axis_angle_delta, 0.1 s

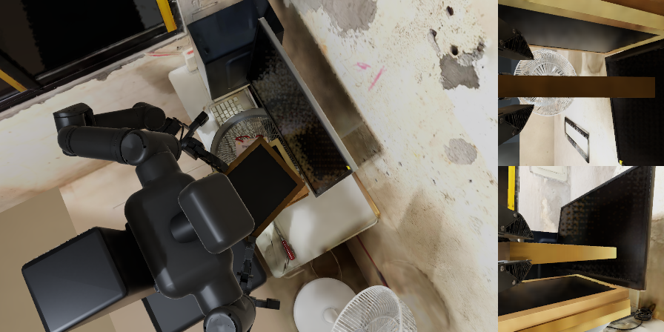R 131 -82 227, 62 78 1, 1 1 -100, 27. L 159 168 225, 48 -88 -1, 1 -1 100, 57. Camera 107 -108 1475, 10 20 -98, 89 -46 0

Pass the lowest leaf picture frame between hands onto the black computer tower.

right position: 0.0 0.0 0.0; rotation: -0.99 0.16 0.01 0.1; gripper: 0.0
left position: 0.5 -1.0 0.2; rotation: -0.53 -0.85 0.05 0.4; gripper: 5.8
